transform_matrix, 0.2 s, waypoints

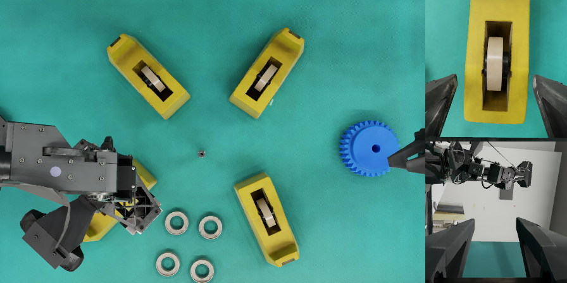R -14 -226 234, -25 96 12, -7 -14 99, 36. L -68 165 77, -19 15 -97, 67 75 -2, 65. Camera -1 13 722, 2 0 -100, 1 -100 0
right matrix: -0.966 -0.072 -0.250 -0.014 -0.238 -0.142 0.961 -0.226 -0.105 0.987 0.120 0.234; gripper: 0.036
left matrix: -0.720 0.666 -0.195 -0.068 0.648 0.746 0.152 0.165 0.247 -0.017 -0.969 0.077; gripper: 0.065

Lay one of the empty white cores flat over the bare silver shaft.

right matrix: -0.968 -0.053 -0.246 -0.011 -0.237 -0.127 0.963 -0.224 -0.082 0.991 0.110 0.230; gripper: 0.037
left matrix: -0.781 0.586 -0.219 -0.076 0.571 0.810 0.132 0.155 0.255 -0.022 -0.967 0.122
